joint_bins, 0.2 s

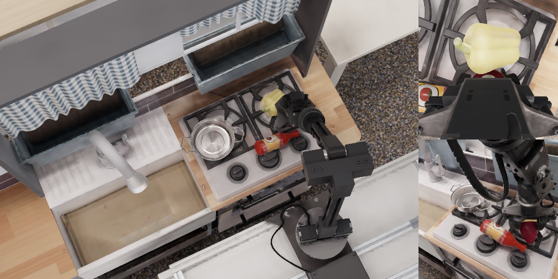R joints -15 10 45 6 23 -44, 271 -68 47, 24 -4 -97, 35 -93 12, 38. Camera -77 281 1429, 26 -12 -96, -42 -91 0

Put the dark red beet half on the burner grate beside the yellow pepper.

128 128 128 128 128 128 0
